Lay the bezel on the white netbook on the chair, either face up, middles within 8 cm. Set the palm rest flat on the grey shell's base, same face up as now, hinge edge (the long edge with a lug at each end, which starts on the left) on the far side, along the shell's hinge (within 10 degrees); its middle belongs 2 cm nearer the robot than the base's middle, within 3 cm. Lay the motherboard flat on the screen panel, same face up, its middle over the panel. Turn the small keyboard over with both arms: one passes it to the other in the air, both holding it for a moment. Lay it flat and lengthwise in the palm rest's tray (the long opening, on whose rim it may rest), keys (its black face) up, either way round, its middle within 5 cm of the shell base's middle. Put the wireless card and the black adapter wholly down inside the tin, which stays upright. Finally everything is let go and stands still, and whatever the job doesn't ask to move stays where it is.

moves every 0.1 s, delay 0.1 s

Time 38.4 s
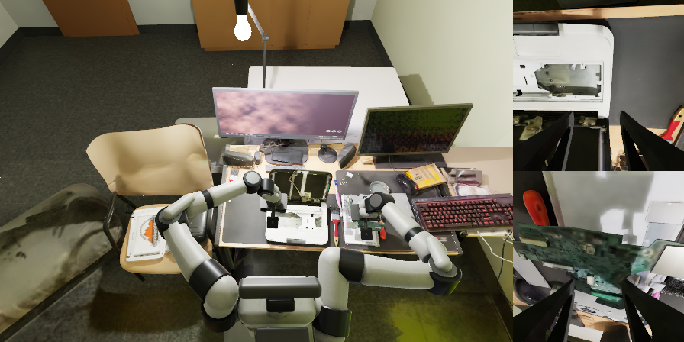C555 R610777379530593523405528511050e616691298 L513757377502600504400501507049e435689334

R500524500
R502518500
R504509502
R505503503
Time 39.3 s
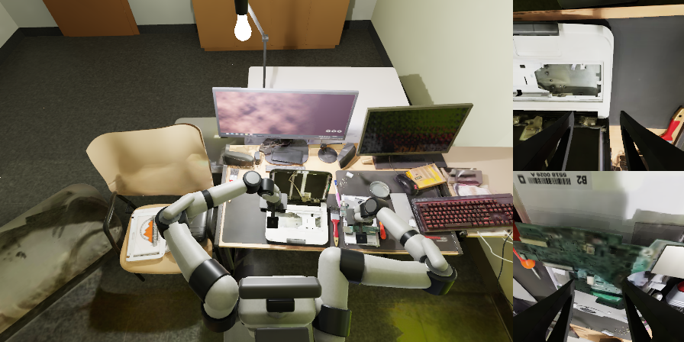C555 R610785379530593522405528511050e617696299 L513757377502600504400501507049e435689334

R502500502
hold
hold
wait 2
R500500500500500500519
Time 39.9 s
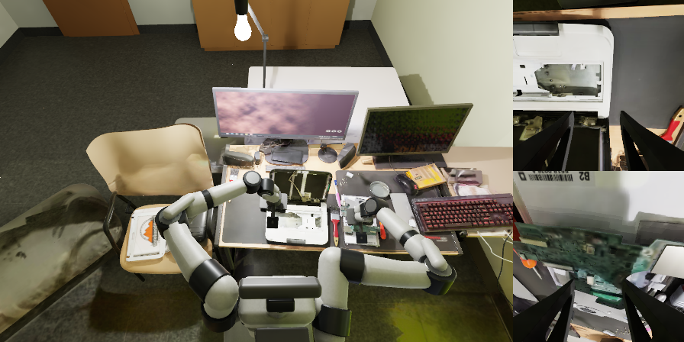C555 R610785379530593522405529511050e617696299 L513757377502600504400501507049e435689334

R500500500500500500519
R500500500500500500514
R499501499
hold
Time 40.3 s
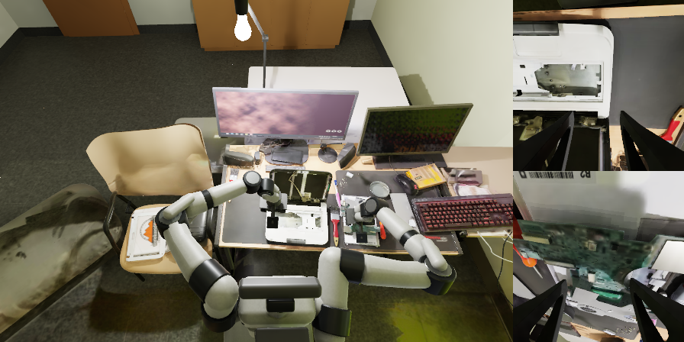C555 R610785379531593522405529512067e617696299 L513757377502600504400501507049e435689334

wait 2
R498496498
R496490497
R495481495500503501500
R496475493500505502500
R506478493500515504500
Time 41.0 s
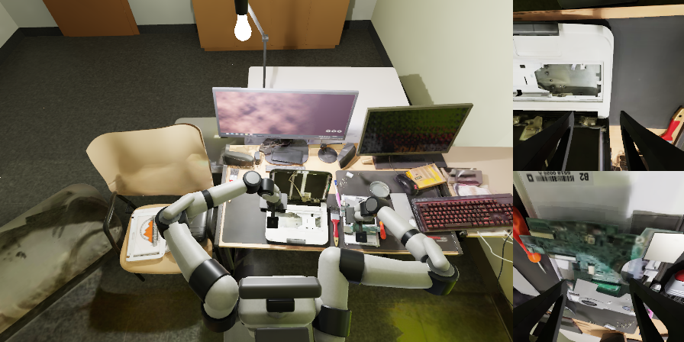C555 R609780378530593522405528514067e616692298 L513757377502600504400501507049e435689334

R514483493501524506500
R521488492501529508500
R523489492501531509500
R525489493501532509506
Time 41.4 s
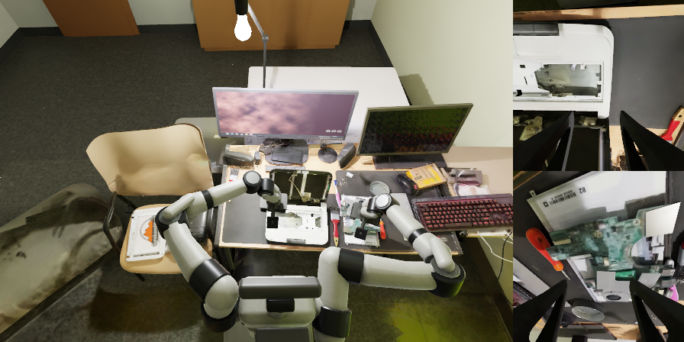C555 R613775376526596513413518545067e615685296 L513757377502600504400501507049e435689334

R524489492501532509506
R523489492501532508506
R523489493502532508500
R522491493502531508500
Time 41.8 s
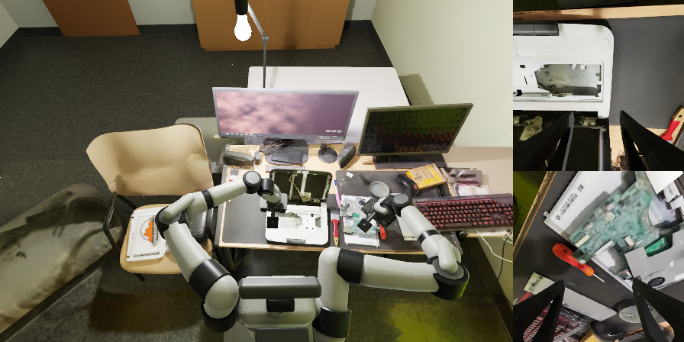C555 R623771373518598504441507580074e614681293 L513757377502600504400501507049e435689334

R523492492502532507500
R522494492502532507500
R522495493502532506500
R522496493502532505506
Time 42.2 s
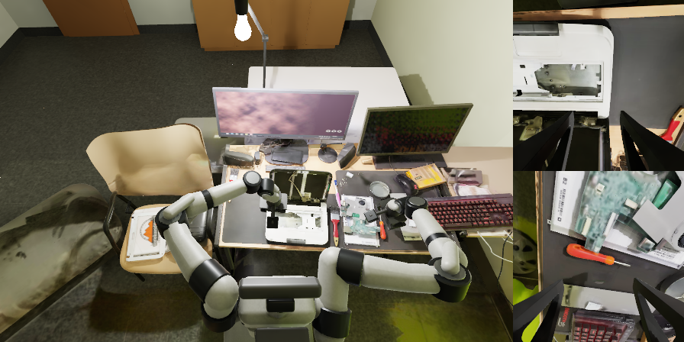C555 R633769370507600500488501599075e613678292 L513757377502600504400501507049e435689334

R520497492502532505506
R520499492502533504505
R521500492502533503500
R519503493502532502500
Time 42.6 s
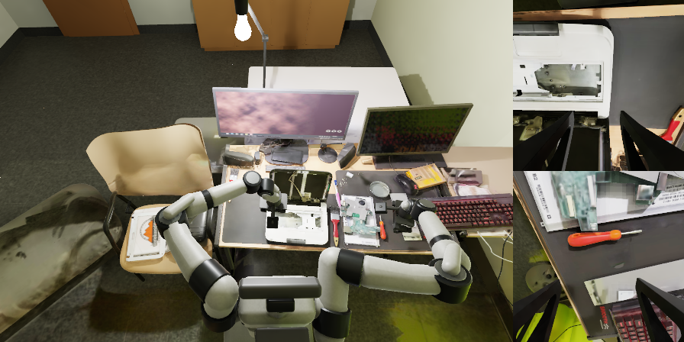C555 R641769368503600500529499596081e613678291 L513757377502600504400501507049e435689334

R519504494502532502500
R517507496502532501500
R519508496502532500500
R518508496502532500506
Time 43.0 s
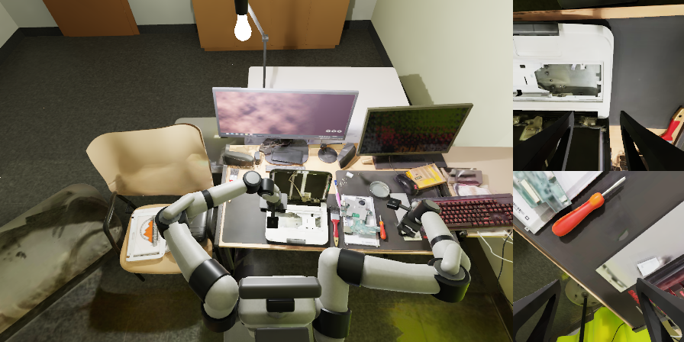C555 R651771363502600499574500567081e614681293 L513757377502600504400501507049e435689334

R518507497503532500506
R517508496502532500505
R517509497502531500500
R514508499502525499500
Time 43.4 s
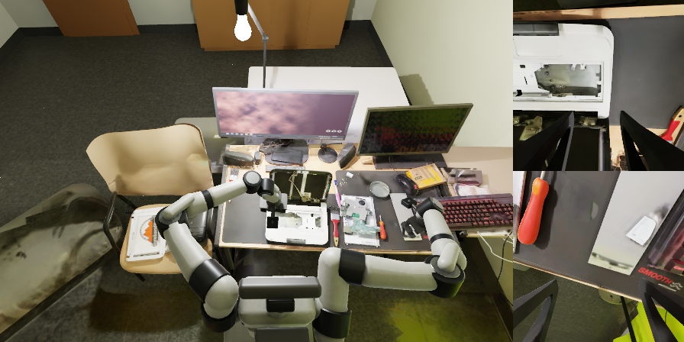C555 R659774361502600500595498531087e615686296 L513757377502600504400501507049e435689334

R510507498501520500500
R506505500501513500500
R504503500501508500500
R501503501501504500500
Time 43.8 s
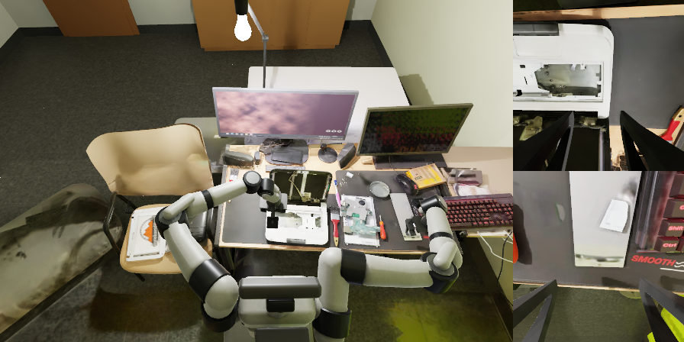C555 R663775360503600500600497505088e615692299 L513757377502600504400501507049e435689334

hold
hold
hold
hold
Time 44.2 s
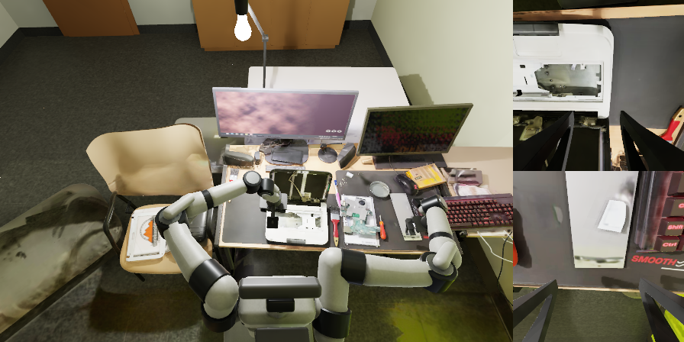C555 R663776360503600501600497504088e615692300 L513757377502600504400501507049e435689334

hold
hold
R500505500
R500511500500501500500
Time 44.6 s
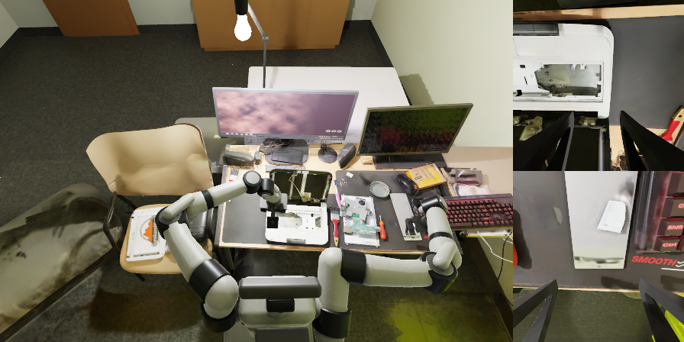C555 R663776360503600501600497504088e615693300 L513757377502600504400501507049e435689334

R501520500500502500500
R500527501500502499500
R499526501
R498522502
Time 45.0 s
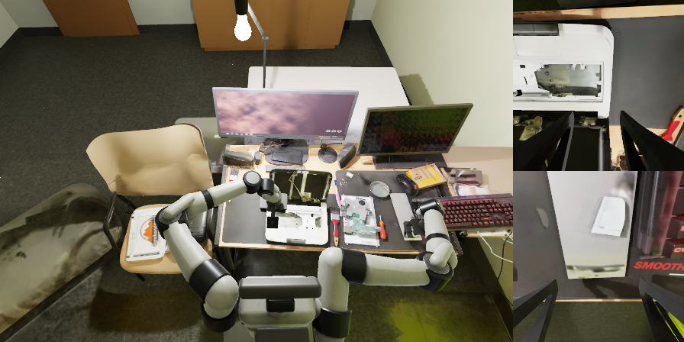C555 R664784360505600500600495500088e616697302 L513757377502600504400501507049e435689334

R500514503
R501510502
R501505502
R501503501
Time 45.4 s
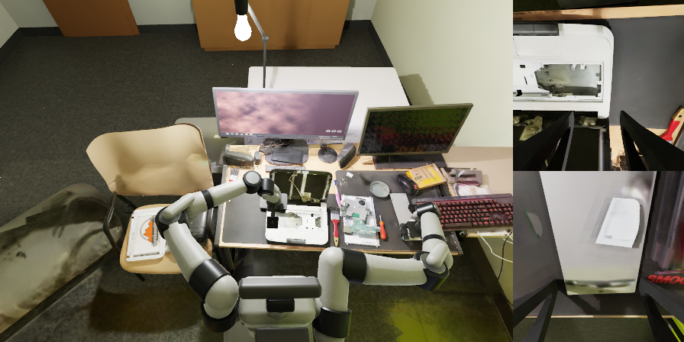C555 R663789360504600500600496500089e616700303 L513757377502600504400501507049e435689334

R500503501
R500503501
R500503501
R501503501
R501503501
R500503501
R500501501
R500499501
R500499501500499500471
R502499501500499500471
R500500501500499500484
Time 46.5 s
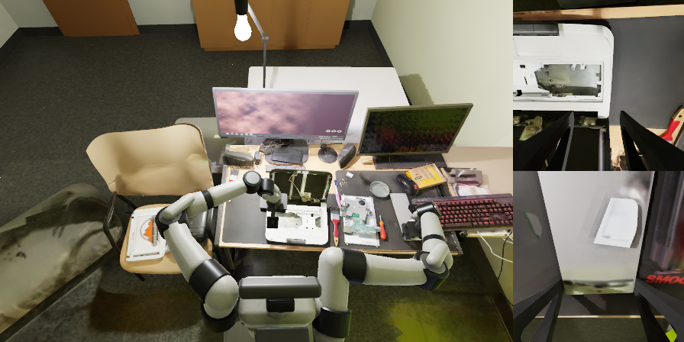C555 R664789360504600500600496500075e616700303 L513757377502600504400501507049e435689334

R500499501500499500487
R500499501500499500487
R500499501500499500487
R496499500
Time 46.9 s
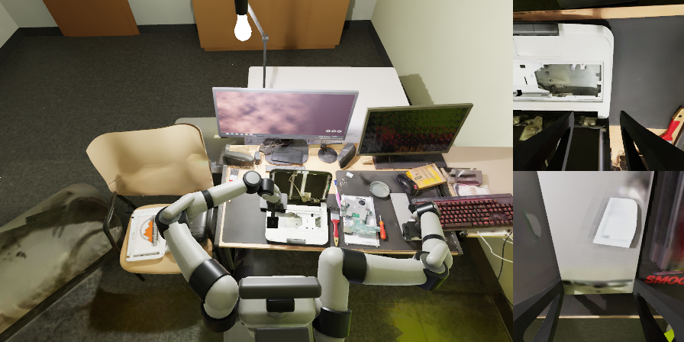C555 R664789360504600500600496500073e616700303 L513757377502600504400501507049e435689334

R492498499
R489493499
R491487497
R496477500
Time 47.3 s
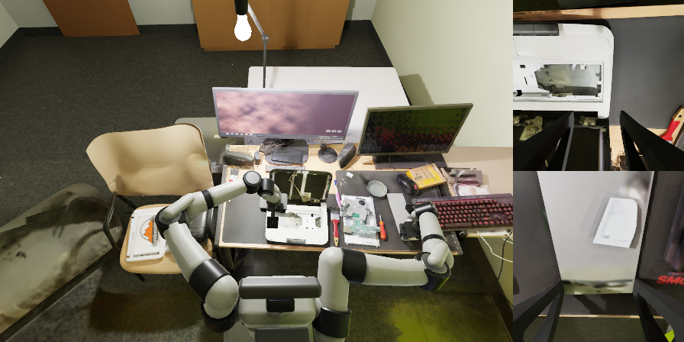C555 R660788360503600500600497501073e616698302 L513757377502600504400501507049e435689334

R501470500
R501475500
R499483501
R497492500
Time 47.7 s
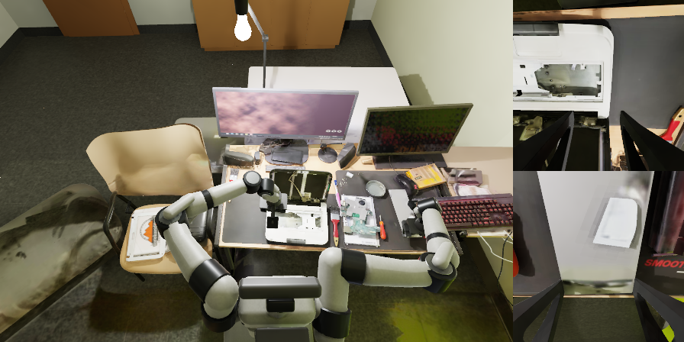C555 R660780360505600501600495501073e616693300 L513757377502600504400501507049e435689334

R498497500
R499497500
R499497500
R499498499
R499498499
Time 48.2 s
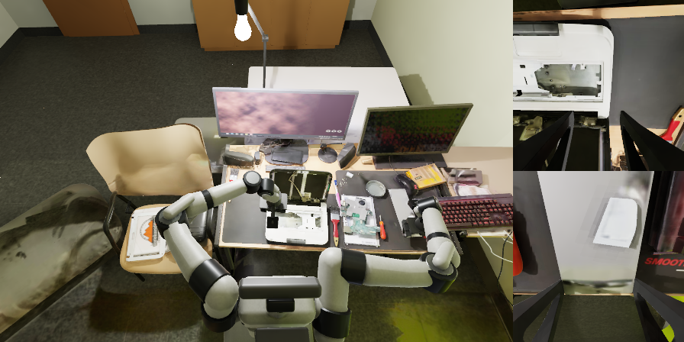C555 R659779360505600500600495501073e615692300 L513757377502600504400501507049e435689334

R500498500
hold
hold
hold
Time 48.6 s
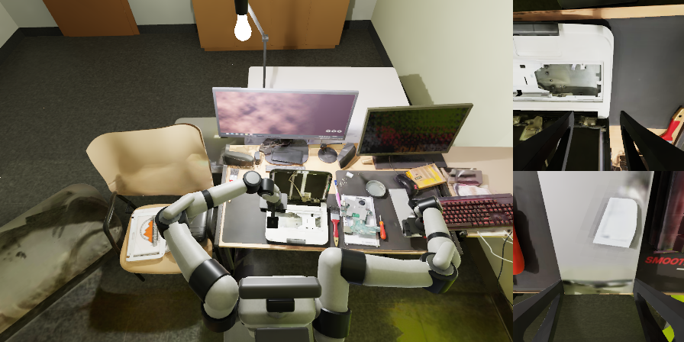C555 R659778360504600501600496501073e615691299 L513757377502600504400501507049e435689334

hold
R497496499501500501490 L502497500498498500500
R493492499502499502490 L504495499495495499500
R487482498505498504490 L509489499490490498506
R481474498508498506490 L512484500487485498506
R478468497510498507490 L515482500485483497507e513490504
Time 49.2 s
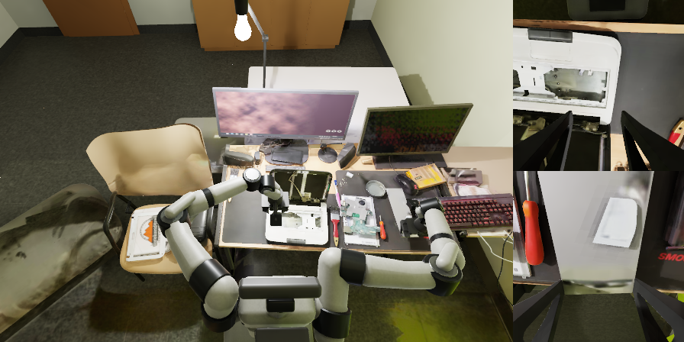C555 R652774358495600505600505503073e614684295 L516754376506599491400506494054e437688335

R478466497511497507490 L515482498484484497505e513489503
R468469499513496510490 L514481499485484497507
R458472500516496514490 L515482498484483497505
R447474502520495518490 L515482498483483497506
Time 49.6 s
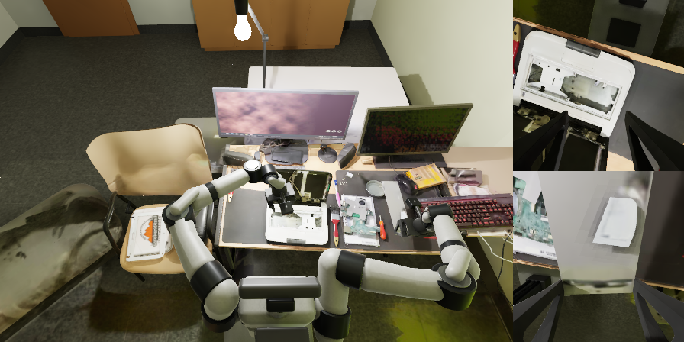C555 R638762357478595522597520510073e610672284 L523746374517594471405507469062e441686337

R442474503523494521490 L515483498483484497500e509494502
R442477504523494521490 L515482498483484497506e508492501
R444480505522494520490 L514482499484483497500
R444482505522494520490 L516481498484483496506
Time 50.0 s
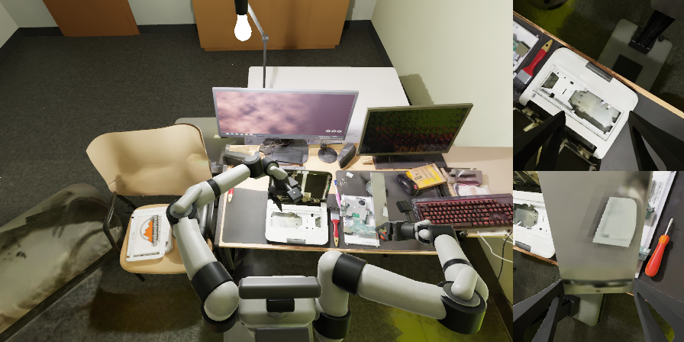C555 R616755357452577543588541526073e605665274 L528740373529584455414503448067e444684338

R444482505522494520490 L515482498484483497500
R444483504521494520490 L516481499484483496506
R444483505521493520490 L516481499483483496505
R444483505521493520490 L516482500483483496506
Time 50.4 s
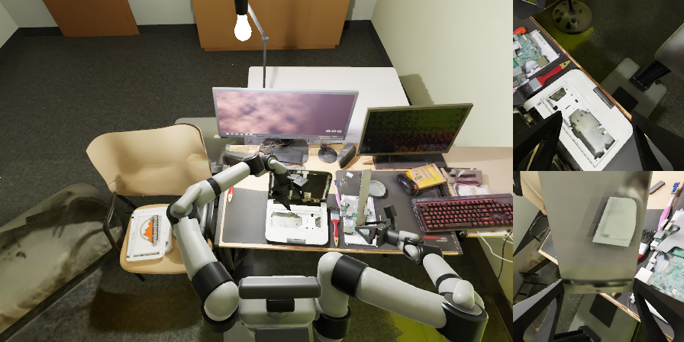C555 R593749357429544556570554547073e603665270 L535732372546570446429492430074e444684338

R442484505521494521490 L516483500484483496500
R441485503521493521490 L516482499484483496506
R442487502520493521490 L515482497483484496505
R449489502518494519490 L515482498483484496507
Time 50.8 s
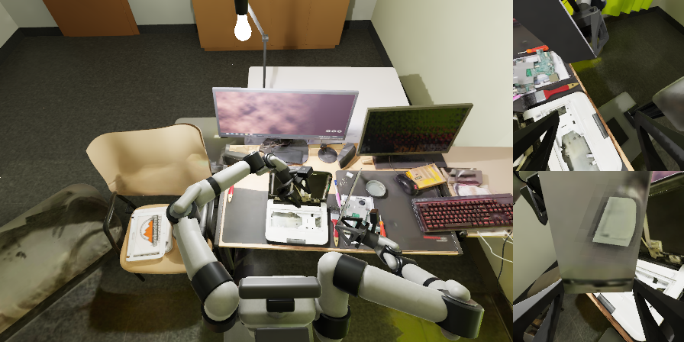C555 R570742358417504556549553569073e606671274 L542724372563554444447478418081e444684338

R454490502515495517490 L514483499483483496505
R464493501512496513490 L513484498484484496505
R470494500509496511490 L512486498486486497500
R480497500506498508490 L508490499490490498500
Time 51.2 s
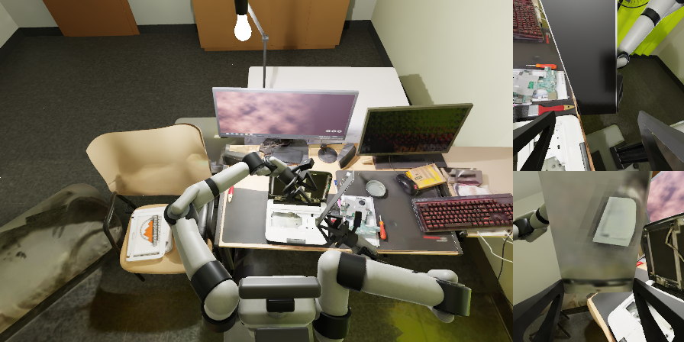C555 R554738358415475547533546582073e611681283 L548717371579537451465461415088e442685338

R487498500504499506490 L504494499494494499500
R494500500502500503490 L501498500497497500500
R498500500
hold
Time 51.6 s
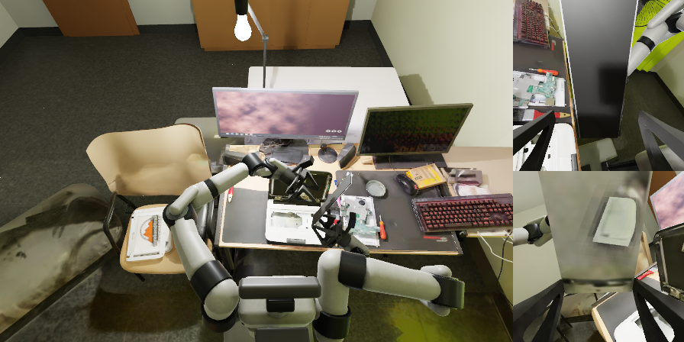C555 R549737358416468545529544585073e612686287 L550715371583532454471455415088e441685337

hold
L503501498
L507503495
L514506489499500499500
L520509484499500498500
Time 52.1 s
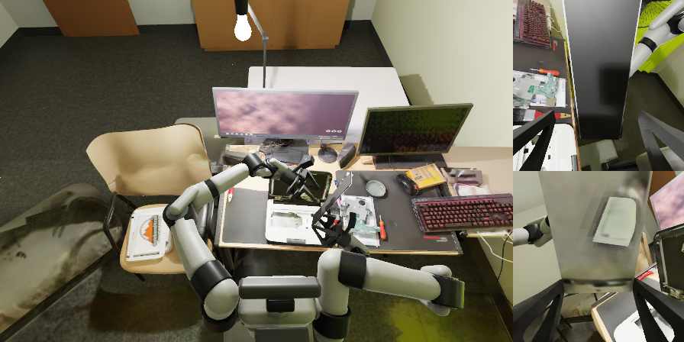C555 R550737358417468545529544585073e612686287 L552715370584532456472455415088e442686338

L522510483
L521508486
L515504490
L511503492
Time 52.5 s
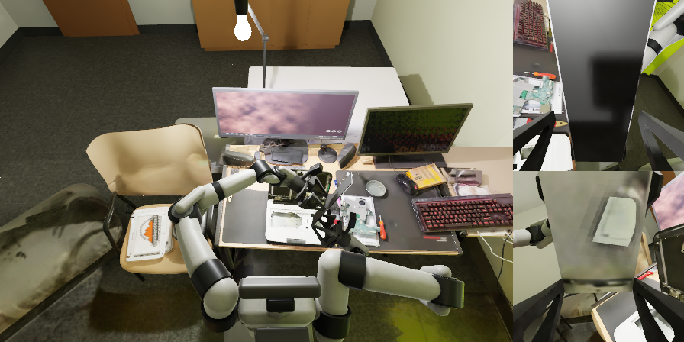C555 R549737358417468545529544585073e612686287 L559719365584531455472455415088e444689340

L506502497500500499474
L503501498500500499474
L501501499500500499486
L501501499500500499489
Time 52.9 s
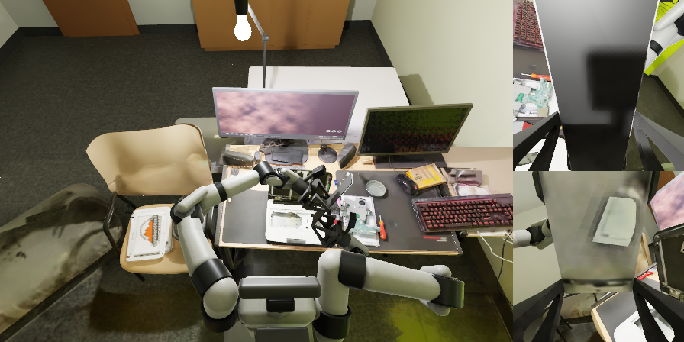C555 R550737358417468545529544585073e612686287 L561719364584531455471455415075e445689340

L501501499500500499489
L501501499500500500489
hold
hold
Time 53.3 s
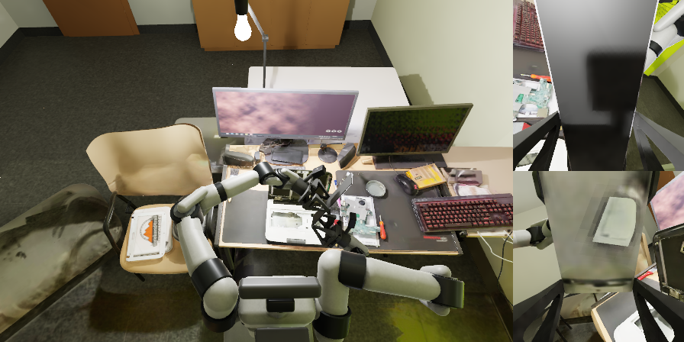C555 R550737358417468545529544585073e612686287 L561719364584530455471455415075e445690340

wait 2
R499500500500499500517
R499500500500499500517
R500500500500500500513
L500497500
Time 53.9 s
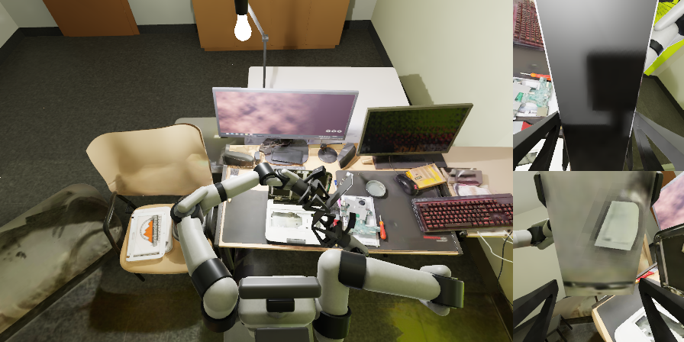C555 R549737358417467545528544585088e612686287 L561720364584530455472454416075e445690340

hold
hold
hold
R506503497
R511505494
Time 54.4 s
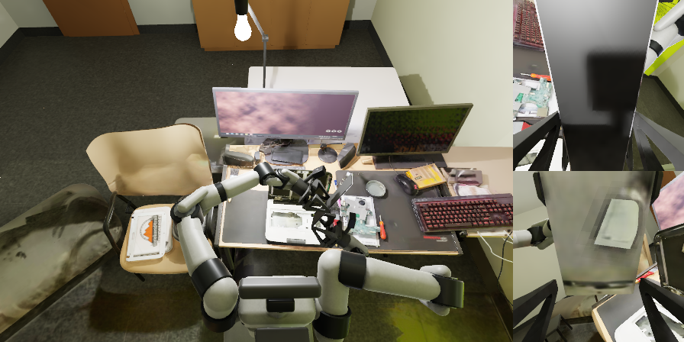C555 R549737358417467544528544585088e612686287 L561720364584530456472455415075e445690340

R524509491499501499500
R537513489498503497500
R547512501492508491496 L495499502
R551509515488513486500 L491497505
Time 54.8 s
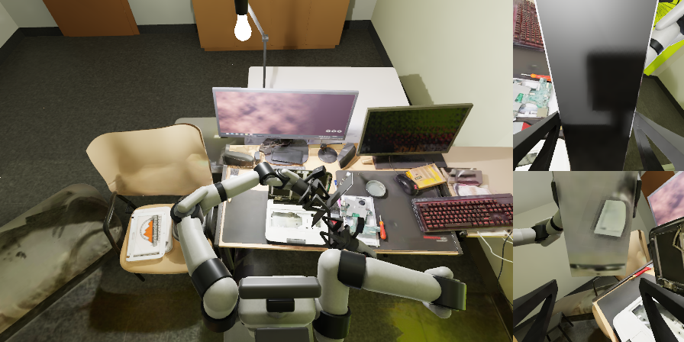C555 R559740354417470546530546584088e612683285 L561719364584530455472455415075e445689340

R558504528486517481492 L484500510501500502490
R561503532484519480494 L480504513503500505490
R559503534484519479491 L480517514508499513490
R555506534484517479494 L482528514513500519490
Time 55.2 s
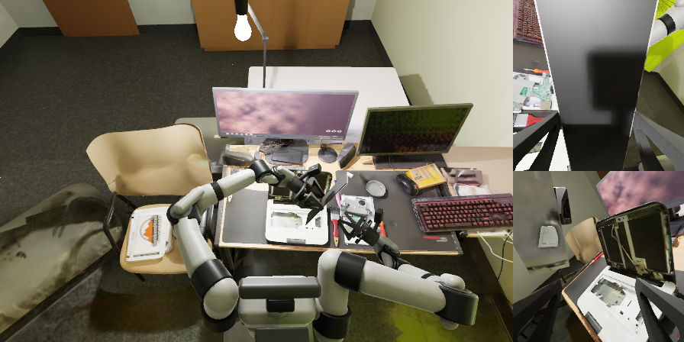C555 R580743366426502568559551563078e608673278 L555720367582536456473456414075e443687339

R547510538484516480492 L484537512515500523490
R541514541485516481495 L486540511516501524490
R530520545486515483494 L487541511517501525490
R521525549486513485500 L487540513517500525490e520491502
